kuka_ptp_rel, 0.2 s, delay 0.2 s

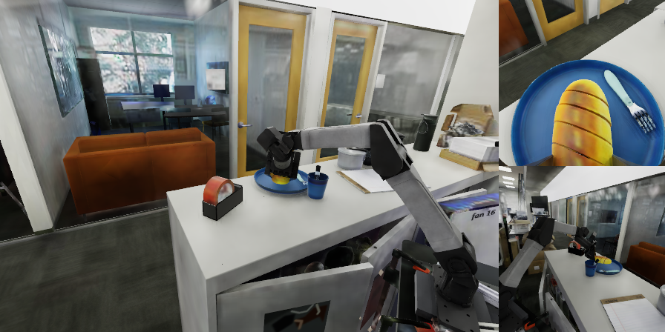R joints -6 133 119 -42 48 51, 537 -157 56, 31 -78 -55, -94 -33 -6, 63. Camera 197 624 434, 49 -79 -37, -85 -53 2

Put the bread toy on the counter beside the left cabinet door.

PTP_REL {A1 2.04, A2 -2.98, A3 -3.96, A4 1.20, A5 0.30, A6 0.15}
GRIP(30.4)
